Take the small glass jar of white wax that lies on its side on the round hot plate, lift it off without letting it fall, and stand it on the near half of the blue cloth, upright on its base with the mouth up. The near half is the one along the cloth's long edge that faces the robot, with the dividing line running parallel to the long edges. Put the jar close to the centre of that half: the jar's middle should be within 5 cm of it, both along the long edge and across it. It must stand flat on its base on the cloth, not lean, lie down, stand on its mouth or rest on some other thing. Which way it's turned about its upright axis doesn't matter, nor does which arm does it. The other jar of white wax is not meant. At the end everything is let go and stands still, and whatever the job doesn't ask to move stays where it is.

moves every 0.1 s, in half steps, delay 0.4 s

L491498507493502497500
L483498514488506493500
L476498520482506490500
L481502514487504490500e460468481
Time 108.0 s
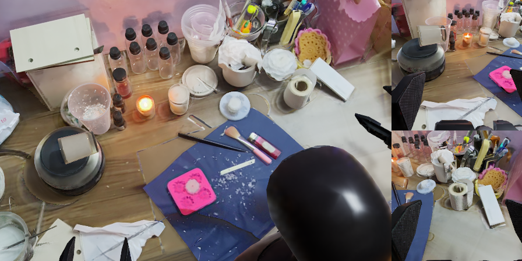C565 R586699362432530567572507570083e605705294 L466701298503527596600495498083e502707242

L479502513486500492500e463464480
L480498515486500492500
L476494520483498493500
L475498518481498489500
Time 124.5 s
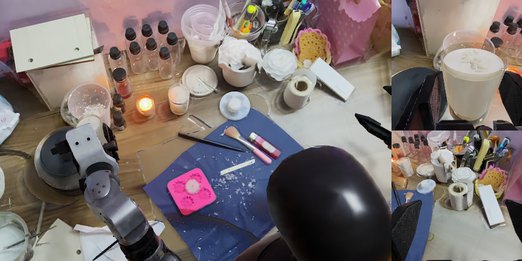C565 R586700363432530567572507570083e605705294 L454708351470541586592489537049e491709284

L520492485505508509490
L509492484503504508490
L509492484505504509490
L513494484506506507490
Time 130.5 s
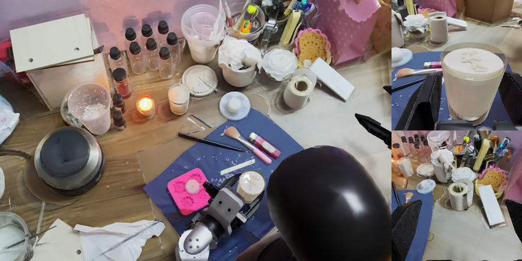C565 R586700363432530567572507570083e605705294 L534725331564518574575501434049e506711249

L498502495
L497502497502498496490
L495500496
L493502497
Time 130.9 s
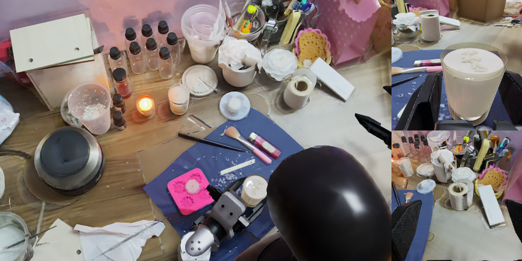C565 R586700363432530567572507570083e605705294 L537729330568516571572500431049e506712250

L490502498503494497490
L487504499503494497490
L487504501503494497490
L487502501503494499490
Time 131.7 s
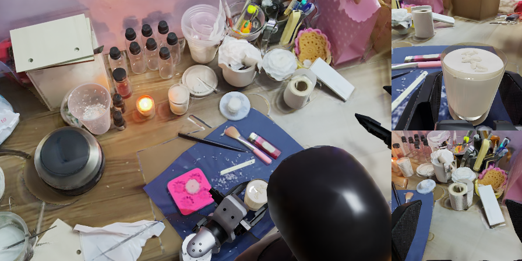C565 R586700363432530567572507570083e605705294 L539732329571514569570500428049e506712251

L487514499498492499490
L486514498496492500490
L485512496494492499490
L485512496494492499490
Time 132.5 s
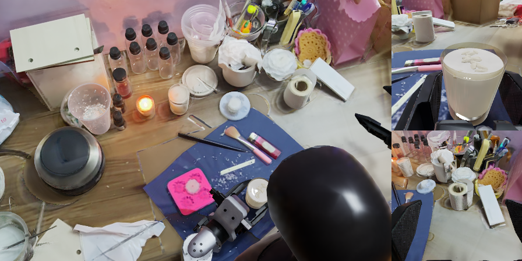C565 R586700363432530567572507570083e605705294 L539732329571510570570502428049e507713253

L493506497
L494506498
L496506498
L498506499
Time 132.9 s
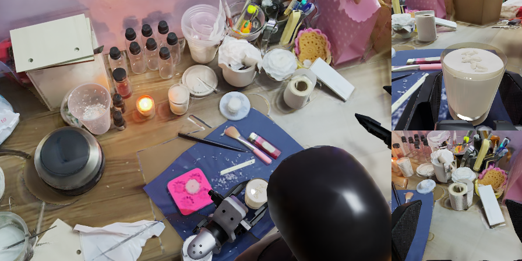C565 R586700363432530567572507570083e605705294 L539732329570510571571500430049e507713252

L498506499
L498506499
L498504499
L498504499
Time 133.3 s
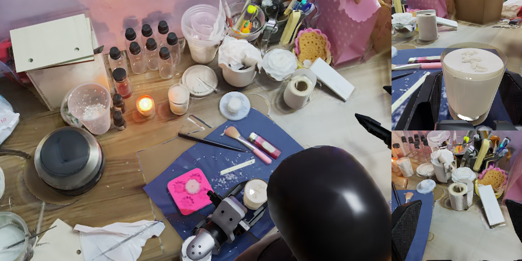C565 R586700363432530567572507570083e605705294 L538732329569510571572500430049e507712252

L498504499
L498504499
L498504499
L498504499
L498504499
L498504499497500501517
L498504499497500501517
L500502500500500500514
L508478506511502496500
L507480505510502498500
L505486504505502498500
L503490503
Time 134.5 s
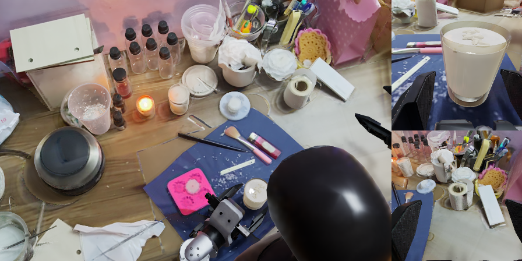C565 R586700363432530567572507570083e605705294 L537737328568517571572498431064e506712251

L495488496503500499517
L488484486501500498517
L483482480500500500509
L482488486
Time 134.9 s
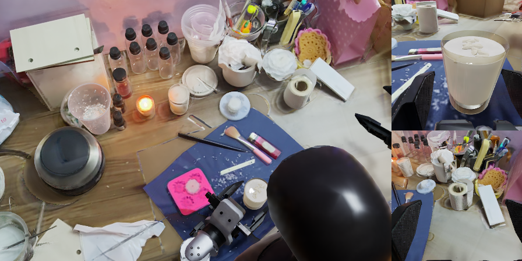C565 R586700363432530567572507570083e605705294 L537735329569514571572500431065e507712251

L482488486
L481488483
L476486479
L476484481
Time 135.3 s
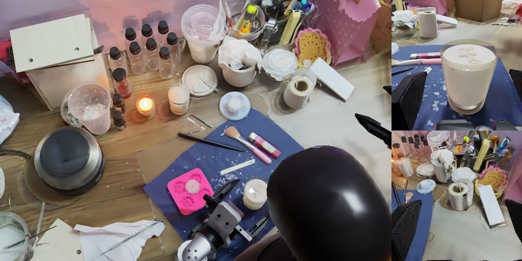C565 R586700363432530567572507570083e605705294 L536732326569512571572500430081e506711249

L476482481
L482488486
L482488486
L479488482
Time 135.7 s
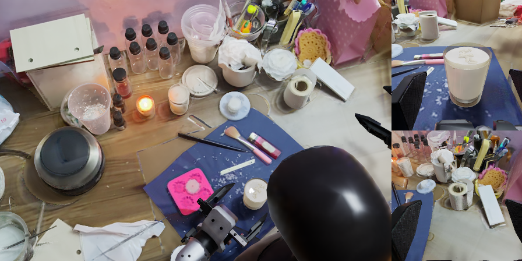C565 R586700363432530567572507570083e605705294 L533729324569512571572500430081e505710246

L476486479
L475484478
L480488485
L488494493
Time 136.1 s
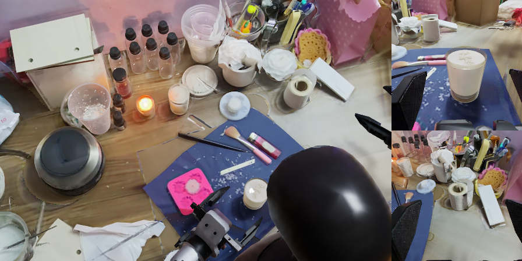C565 R586700363432530567572507570083e605705294 L530726321569512571572500430081e503707243

L493500497
L494504498
L494506498
L494506498
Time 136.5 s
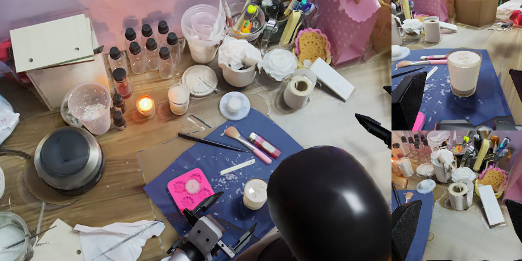C565 R586700363432530567572507570083e605705294 L527723318569512571572500430081e502705240

L496504498
L496504498
hold
hold
hold
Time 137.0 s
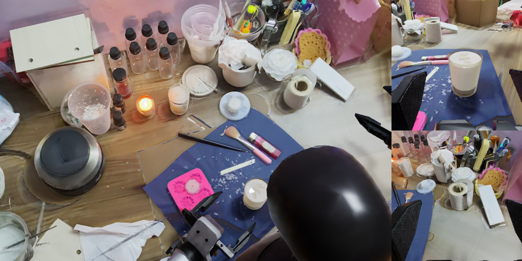C565 R586700363432530567572507570083e605705294 L527723318569512571572500430081e502705240

hold
hold
hold
hold
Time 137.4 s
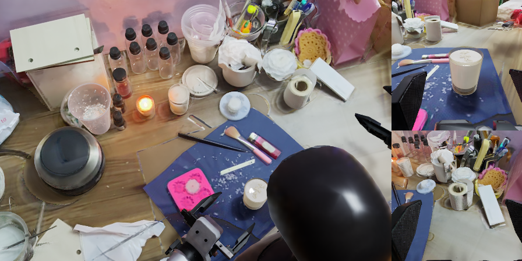C565 R586700363432530567572507570083e605705294 L526724318569513571572500431081e502705240

hold
hold
hold
hold
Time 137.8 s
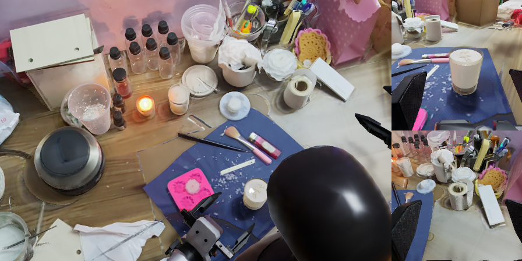C565 R586700363432530567572507570083e605705294 L526724318569513571572500431081e502705240

hold
hold
hold
hold
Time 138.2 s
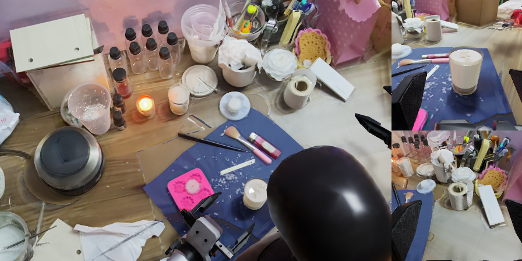C565 R586700363432530567572507570083e605705294 L526724318569513571572500431081e502705240

done
